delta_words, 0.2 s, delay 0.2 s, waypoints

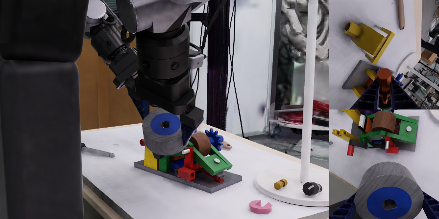R 3 231 900, 6 82 57, 80 30 -52, 90. L -29 235 1285, 64 74 -23, 76 -64 7, 18. Camera 385, 0 21 98, 100 0 0

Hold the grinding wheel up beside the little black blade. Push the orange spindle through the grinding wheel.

R right 1 up 7 away 2 tipaway 2 cw 1 close 41 L right 10 up 7 near 11 cw 2 tipright 1 close 18
